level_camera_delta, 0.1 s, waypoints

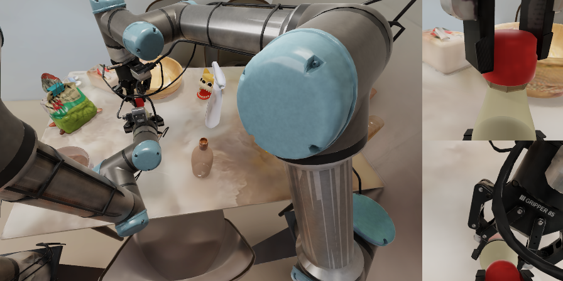R -223 501 517, 0 100 0, -66 0 -75, 33. L -224 595 523, -29 45 85, 95 0 32, 52. Camera 661, 6 81 58, 100 -8 0

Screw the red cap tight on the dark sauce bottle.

R500500500500500500467 L499496500501500500461
